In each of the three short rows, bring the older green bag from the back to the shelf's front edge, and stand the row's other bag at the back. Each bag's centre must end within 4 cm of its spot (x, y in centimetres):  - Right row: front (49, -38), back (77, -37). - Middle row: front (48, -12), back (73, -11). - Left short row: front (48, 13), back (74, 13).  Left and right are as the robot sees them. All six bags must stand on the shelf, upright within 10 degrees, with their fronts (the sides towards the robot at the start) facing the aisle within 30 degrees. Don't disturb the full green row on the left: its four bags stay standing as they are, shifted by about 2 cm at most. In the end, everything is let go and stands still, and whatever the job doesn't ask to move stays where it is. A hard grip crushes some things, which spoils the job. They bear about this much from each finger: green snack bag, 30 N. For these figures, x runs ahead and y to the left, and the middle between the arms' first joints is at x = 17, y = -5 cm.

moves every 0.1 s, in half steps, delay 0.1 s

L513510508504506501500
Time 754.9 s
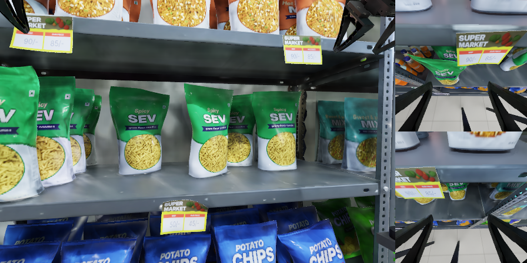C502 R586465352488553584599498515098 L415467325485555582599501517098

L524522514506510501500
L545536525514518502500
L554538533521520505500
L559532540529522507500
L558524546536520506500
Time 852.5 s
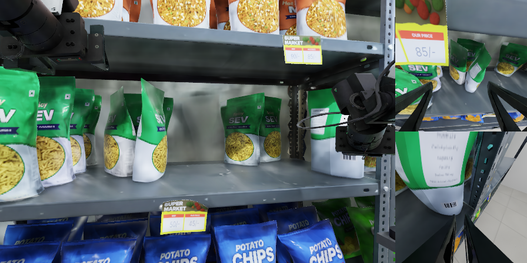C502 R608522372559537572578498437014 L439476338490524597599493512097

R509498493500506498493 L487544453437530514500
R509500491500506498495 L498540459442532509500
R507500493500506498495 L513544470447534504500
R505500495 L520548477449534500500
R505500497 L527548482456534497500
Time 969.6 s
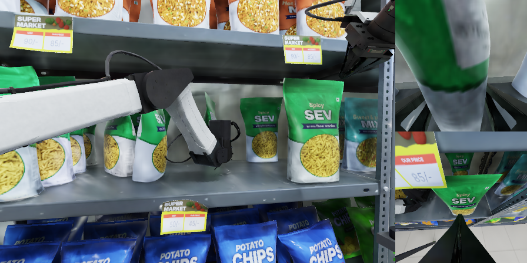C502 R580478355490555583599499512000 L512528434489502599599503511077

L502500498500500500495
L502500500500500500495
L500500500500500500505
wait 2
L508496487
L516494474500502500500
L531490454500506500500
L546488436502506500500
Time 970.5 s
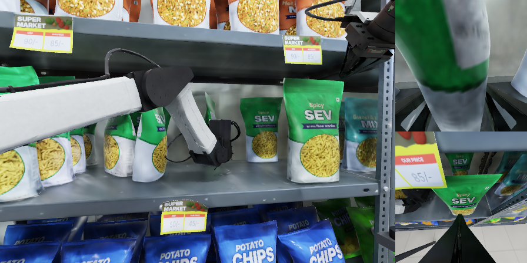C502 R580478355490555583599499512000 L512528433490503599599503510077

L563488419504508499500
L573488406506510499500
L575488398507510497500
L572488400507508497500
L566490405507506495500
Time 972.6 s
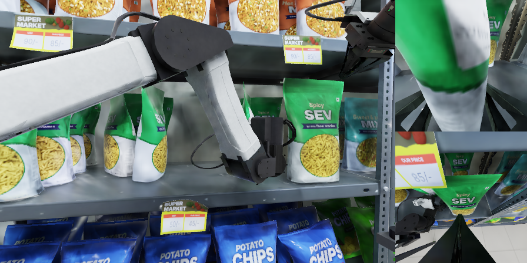C502 R580478355490555583599499512000 L539528396501503600600504499077

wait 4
L500498502500500498521
L500498502500500498521
L500502500498502502513
L500512502495502507500
L500516502493502507500
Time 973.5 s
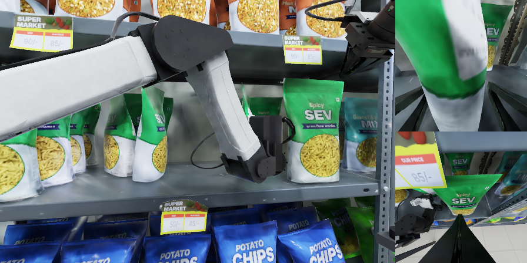C502 R580478355490555583599499512000 L539525396501500600600500499097

L500516500493502507500
L503516482493502507500
L501514466493502507500
L497510441493500505500
L496508422493500503500
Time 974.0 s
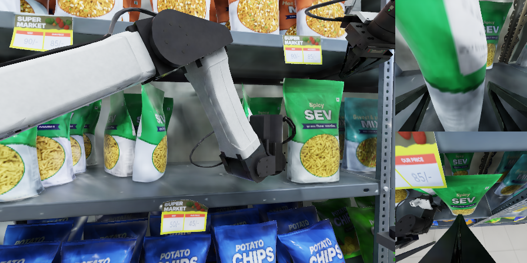C502 R580478355490555583599499512000 L538526393502502600600503498097

L474500405
L453494399496496497500
L417488410497490493500
L397480421500488490500
L380480439500486488500
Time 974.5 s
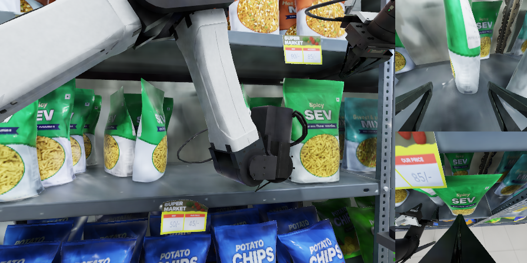C502 R580478355490555583599499512000 L531526374503507600600508496097

L372482450500486488500
L368486461498486488500
L363488470498486489500
L357488482498484489500
L357492486500486490500
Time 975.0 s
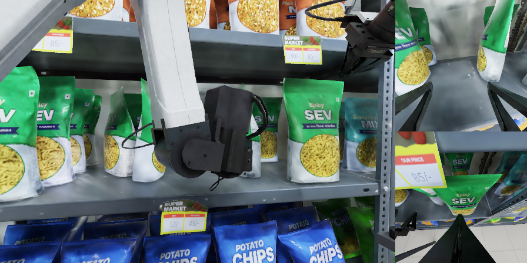C502 R580478355490555583599499512000 L503522363496511599600507503097

L366496491499488492500
L377498495497492491500
L402498505497496491500
L420498510499500492500
L445504514499504492500
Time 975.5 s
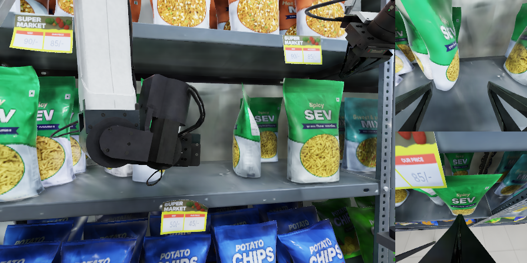C502 R580478355490555583599499512000 L478520362486512598599506513097

L462510512499506496500
L484506510499506496500
L497504506501506496500
L504504503500506498500
L502506500
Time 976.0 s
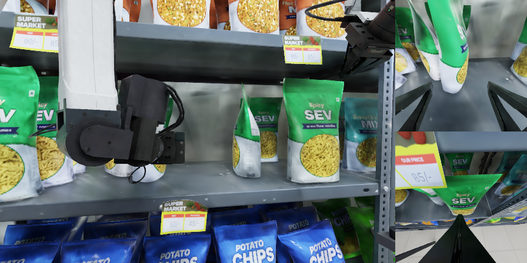C502 R580478355490555583599499512000 L472520364486513598599503513097

L500508500
L500508500
L498508500
L498510502
L498510500
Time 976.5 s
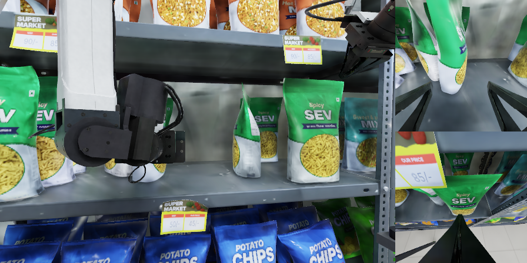C502 R580478355490555583599499512000 L472519364488512599599501512097

L498510500
L498512500
L498510500
L498508500
hold
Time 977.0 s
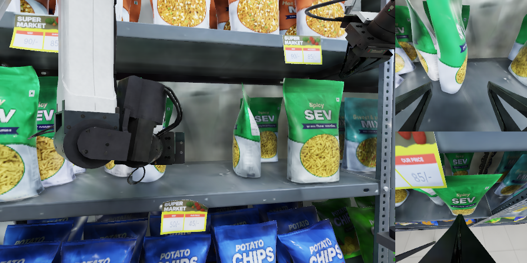C502 R580478355490555583599499512000 L472520364488513598599502512097

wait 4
L491484507502496500500
L482466511504490501500
L470436524508482501500
L466406535512478500500
L468398548514476500500
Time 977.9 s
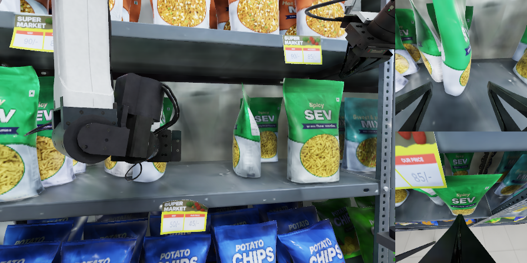C502 R580478355490555583599499512000 L469517366485512598599503515097

L472408552512478504500
L483438546505482507500
L492452539503486507500
L507458533503490505500
L518462529504492503500
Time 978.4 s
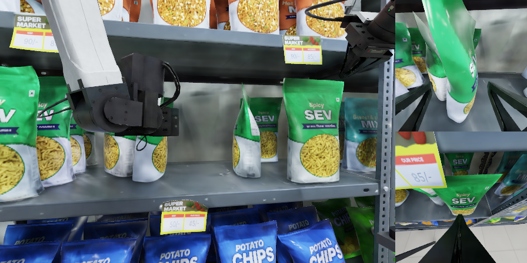C502 R580478355490555583599499512000 L466503376476504597597502524097

L534470526504494503500
L547478524501494504500
L558496515499494504500
L568504505501496504500
L549514500
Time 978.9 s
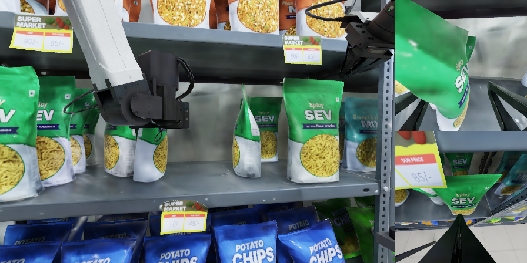C502 R580478355490555583599499512000 L473501380473501596596502527097

L528516500
L506512503
L497508506505496495500
L489518508503498494500
L480530509
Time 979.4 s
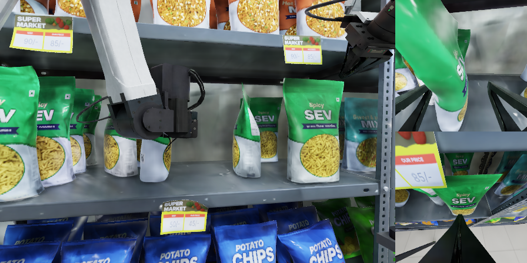C502 R580478355490555583599499512000 L476506380473502596596505527097

L472542512
L472548514501500494500
L481546515501502492500
L489538517504504490500
L498522512506504491500
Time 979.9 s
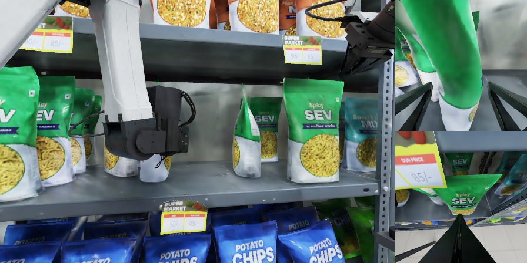C502 R580478355490555583599499512000 L469516383470504595595507529097

L500518512506504491500
L500514514506502491500
L500516514506502491500
L501512516506502491500
L503506517506502489500
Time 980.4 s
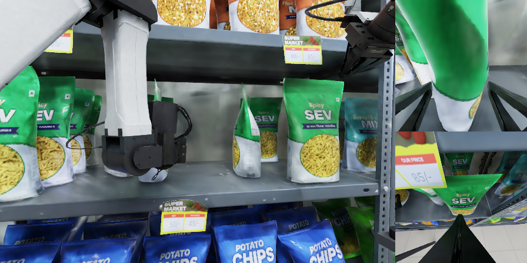C502 R580478355490555583599499512000 L468523384472506596596508528097

L505500517508500489500
L505500517508500489500
L505504517506500491500
L506502515506500491500
L504496515506500491500
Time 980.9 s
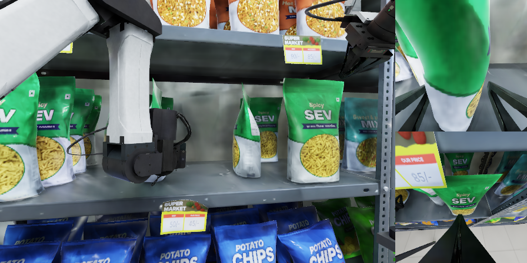C502 R580478355490555583599499512000 L468526385472506596596508527097

L506492513508500489500
L504490511508500489500
L506490511507500491500
L504490511506500491500
L505490509505500493500
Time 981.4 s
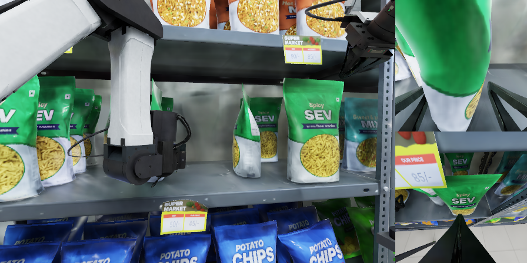C502 R580478355490555583599499512000 L468526385472506596596506528097

L505492507503500494500
L506494503
L506496503
L504498501
L504498501
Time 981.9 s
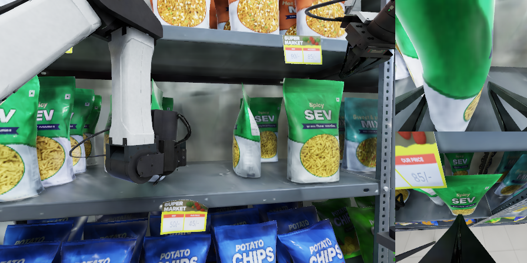C502 R580478355490555583599499512000 L468525386472505596596502528097

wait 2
L502500498500502502495
L502500498500500502495
L502500498500500502490
L502500498500500500490
L502500500500500500490
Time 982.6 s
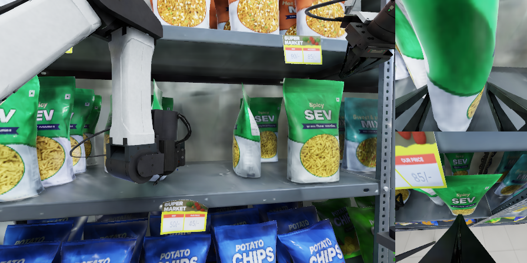C502 R580478355490555583599499512000 L468525387472505596596503528088

L500500500500500500490
L500500500500500500490
L500500500500500500490
L500500500500500500490
L500500500500500500490
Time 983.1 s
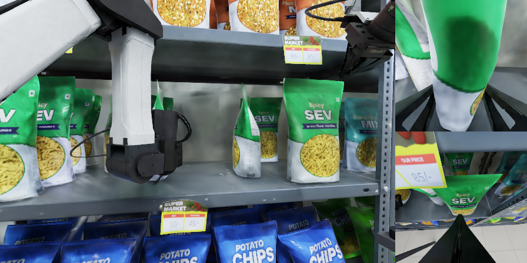C502 R580478355490555583599499512000 L468526387472505596596503528074

L500500500500500500490
L500500500500500500495
L500500500500500500495
L500500500500500500495
L500500500500500500505
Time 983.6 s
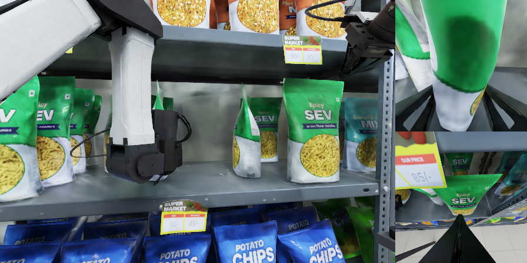C502 R580478355490555583599499512000 L468526387472505596596503528074

L500500500
hold
L511496506500502500500
L524492512500506500500
L549490526500512500500
L571488538500518500500
L597490554502528500500
L611492566502538498500
L607494569505544497500
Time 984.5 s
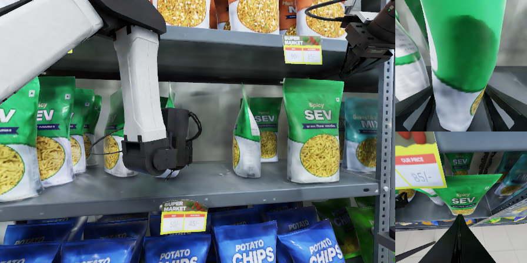C502 R580478355490555583599499512000 L478525394479506598598504521074

L595494568506548499500
L581496563506552499500
L569496562506552499500
L555496559506552499500
L552496553508554499500
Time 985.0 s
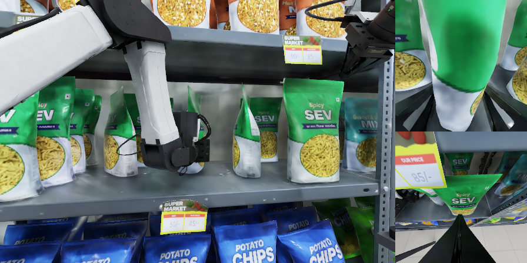C502 R580478355490555583599499512000 L494525406507505600600503493074

L551496547507556497500
L550494540507556497500
L547494536505556497500
L546494531505558497500
L540494527503558496500
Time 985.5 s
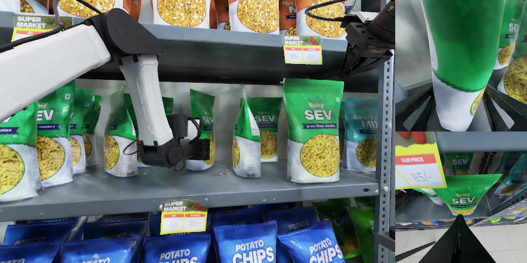C502 R580478355490555583599499512000 L500526416536504593593502464074

L537496524503558496500
L533496519503558496500
L532498517503558496500
L529500511503556496500
L523502508503554496500
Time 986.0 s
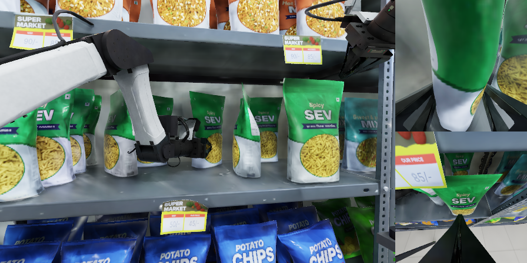C502 R580478355490555583599499512000 L505525423563504578578501437074

L518504503503550496500
L514506500501544496500
L511508498500536498500
L509510495500530498500
L507510493500522498500
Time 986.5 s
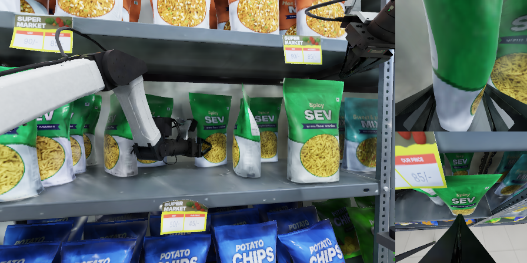C502 R580478355490555583599499512000 L506525426580503560560500420074

L505510493500514498500
L505510493498510498500
L503510494498506498500
L503510496498506498500
L503510496
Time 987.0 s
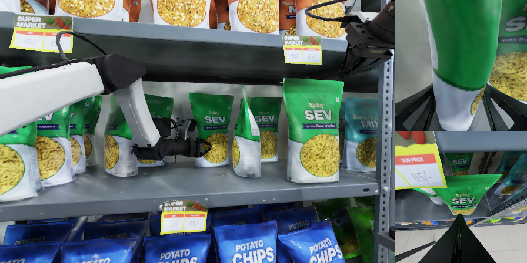C502 R580478355490555583599499512000 L507525425583502555555500417074

L503510496
L500510498
L500508498
L498508498
L500508498
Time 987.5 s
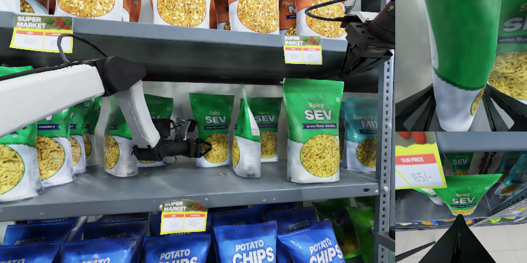C502 R580478355490555583599499512000 L507525425584501554554501416074

L500508498
L500508498
L500508498
L498508498
R500500500500500500540 L498508498498500502524
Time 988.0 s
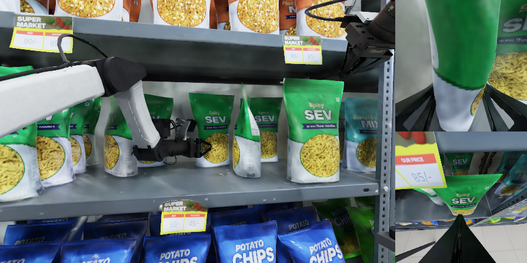C502 R580478355490555583599499512000 L507525425584501554554500416074

R500500500500500500540 L500508498498500502524
R500500500500500500540 L498508500500498502515
R500500500500500500540 L498506502
R500500500500500500540 L498506502
R500500500500500500531 L498504502
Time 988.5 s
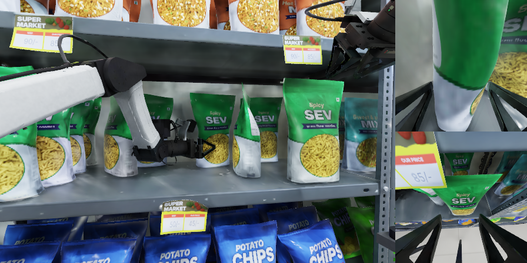C502 R580478355490555583599499512083 L508526424585501553553498415097

R500500500500500500515 L498506502
R500500500500500500506 L498504502
hold
hold
hold
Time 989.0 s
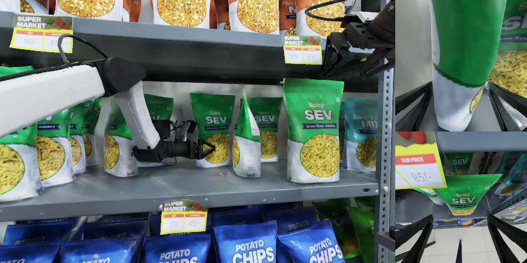C502 R580478355490555583599499512098 L507526424585501553553499415097

L483498493503498496500
L466498483503498494500
L454490470508496487500
L444466467517492480500
L460442469522486479500
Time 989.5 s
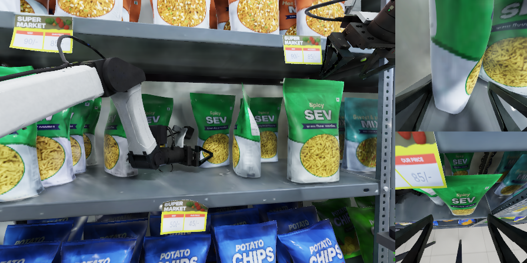C502 R580478355490555583599499512098 L503534419584503555555495416097

L480428471525480482500
L497414469525476486500
L501400470524470490500
L502394450517464493500
L494388436519458495500
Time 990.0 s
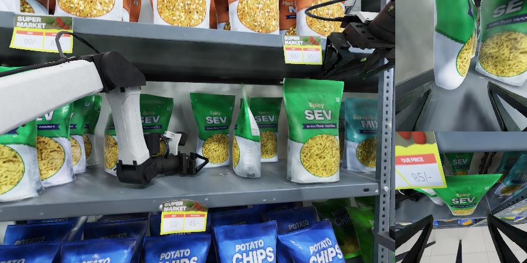C502 R580478355490555583599499512098 L500536409576502565565494425097

R492502501502498500500 L480378432521456497500
R483506503 L470372436523454497500
R467510505508494501500 L458374443522458499500
R458514508512494504500 L454378446520462499500
R454514511517496505500 L443378440516464499500
